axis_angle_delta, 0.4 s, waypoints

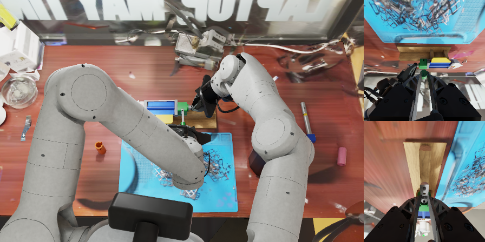R 524 -8 87, -9 49 -87, -98 -19 0, 16. L 412 7 164, 69 16 -71, -22 98 1, 14. Camera 0 -62 1121, 41 7 -91, 17 -98 0

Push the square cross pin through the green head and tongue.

right position: 0.0 0.0 0.0; rotation: -0.51 -0.22 -0.83 0.1; gripper: 0.0
left position: 1.4 0.3 -9.2; rotation: -0.81 -0.24 -0.54 1.3; gripper: 0.0
